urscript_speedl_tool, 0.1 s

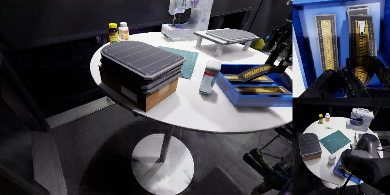R 381 174 377, -1 100 -1, -6 -1 -100, 43. Camera 273, 2 63 78, 100 -4 0

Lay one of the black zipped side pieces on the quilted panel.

speedl(in_tool([0.001, -0.058, -0.044, 0.00, -0.01, 0.69]), a=5)
rq_move(247)
